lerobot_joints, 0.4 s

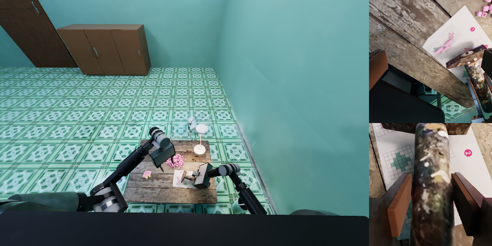R joints 109 -93 -114 -71 31 69 -51, 452 -56 49, 16 51 -85, 94 -35 -4, 30. L joints -108 -107 134 -84 -14 108 -93, 488 110 158, -17 -15 -97, 67 -74 0, 74. Torso joints 372. Base. Camera 133 0 940, 69 0 -73, 1 -100 0
{"right_j1.pos": 108.5, "right_j2.pos": -92.8, "right_j3.pos": -113.7, "right_j4.pos": -70.8, "right_j5.pos": 30.5, "right_j6.pos": 68.8, "right_j7.pos": -50.7, "right_grip.pos": 41, "left_j1.pos": -107.9, "left_j2.pos": -107.4, "left_j3.pos": 133.8, "left_j4.pos": -83.8, "left_j5.pos": -14.4, "left_j6.pos": 108.4, "left_j7.pos": -93.2, "left_grip.pos": 100, "t1.pos": 372.0, "forward.pos": 0.0, "left.pos": 0.0, "turn_left.pos": 0.0}

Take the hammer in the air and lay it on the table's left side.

{"right_j1.pos": 107.4, "right_j2.pos": -99.6, "right_j3.pos": -118.9, "right_j4.pos": -70.6, "right_j5.pos": 15.3, "right_j6.pos": 62.3, "right_j7.pos": -28.7, "right_grip.pos": 0, "left_j1.pos": -107.9, "left_j2.pos": -107.4, "left_j3.pos": 133.8, "left_j4.pos": -83.8, "left_j5.pos": -14.4, "left_j6.pos": 108.4, "left_j7.pos": -93.2, "left_grip.pos": 100, "t1.pos": 372.0, "forward.pos": 0.0, "left.pos": 0.0, "turn_left.pos": 0.0}
